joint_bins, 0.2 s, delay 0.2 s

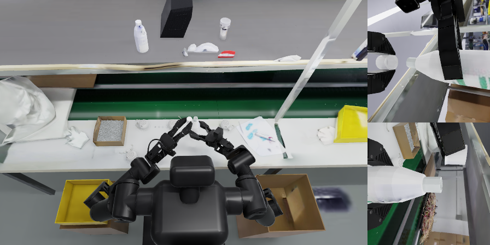R joints 9 -30 7 -136 -27 34 21, 461 -49 203, 65 73 -20, 74 -67 0, 60. L joints -4 41 -33 -134 -143 4 -3, 418 -19 324, 60 -72 36, 78 62 -7, 27. Camera -160 42 1263, 52 -3 -85, -3 -100 2

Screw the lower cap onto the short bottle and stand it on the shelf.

128 128 128 128 128 128 128 46 126 123 125 132 117 132 127 0
